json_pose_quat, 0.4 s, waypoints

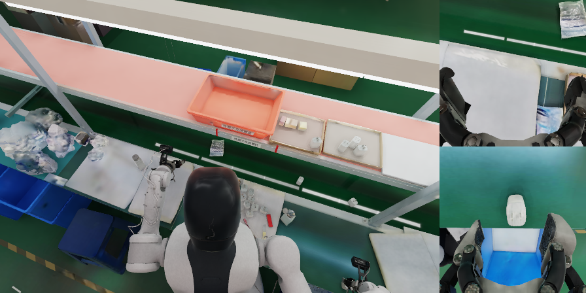R -81 -661 89, 26 -10 -96, -33 -94 1, 74. L 557 249 215, 80 -12 -58, -14 -99 1, 120. Camera -136 -43 1412, 54 1 -84, 0 -100 -2
{"right": {"position": [-0.081, -0.661, 0.089], "rotation": [0.027, 0.976, -0.166, 0.136], "gripper": 0.074}, "left": {"position": [0.557, 0.249, 0.215], "rotation": [0.037, 0.888, -0.059, 0.455], "gripper": 0.120}}

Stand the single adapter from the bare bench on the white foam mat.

{"right": {"position": [-0.087, -0.664, 0.036], "rotation": [0.018, 0.981, -0.138, 0.136]}}
